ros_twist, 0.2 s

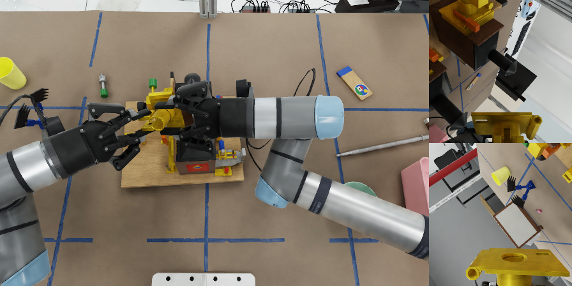R 416 76 312, 6 99 -15, -61 -8 -79, 53. L 412 110 307, 52 -82 -23, 62 18 76, 32. Camera 187 -18 796, 35 -1 -94, 0 -100 1

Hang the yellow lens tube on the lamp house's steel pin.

right_twist: {linear: {x: -0.006, y: -0.092, z: 0.014}, angular: {x: 0.00, y: 0.00, z: 0.00}}
right_gripper: {position: 0.053}
left_twist: {linear: {x: 0.000, y: 0.000, z: 0.000}, angular: {x: 0.00, y: 0.00, z: 0.00}}
left_gripper: {position: 0.000}
